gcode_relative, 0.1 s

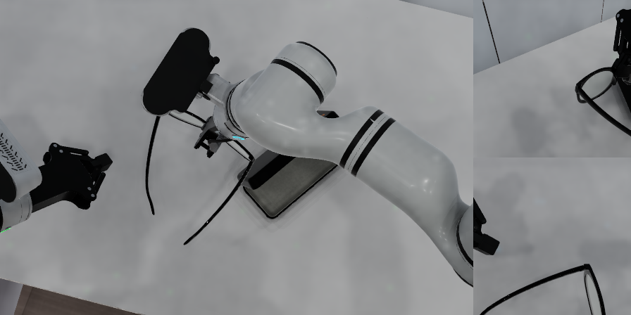R 398 104 151, 18 28 -94, 92 -37 7, 4. L 329 235 140, 58 -49 -65, -67 -74 -4, 0. Camera 96 19 1034, 29 5 -96, 17 -99 0

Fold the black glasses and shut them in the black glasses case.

T1 G91 G1 X0.0 Y0.0 Z0.0 A0.0 B0.0 C0.0 S0.0
T2 G91 G1 X7.5 Y-11.6 Z5.3 A-0.5 B-0.1 C-0.2 S0.0
